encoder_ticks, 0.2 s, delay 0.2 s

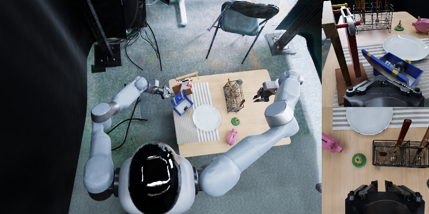R joints 43 36 -133 38 50 40 -62, 457 -637 201, -1 15 -99, 100 5 0, 16. L joints 0 -79 60 -40 -43 -7 52, 537 -143 89, -7 -82 -57, -100 9 0, 0. Camera 33 -9 1393, 31 -2 -95, -2 -100 1
2537,2462,530,2485,2616,2500,1346,16,2051,1149,2734,1593,1558,1965,2640,0

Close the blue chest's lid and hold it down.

2524,2454,569,2476,2595,2499,1335,16,2051,1149,2734,1593,1558,1965,2640,0
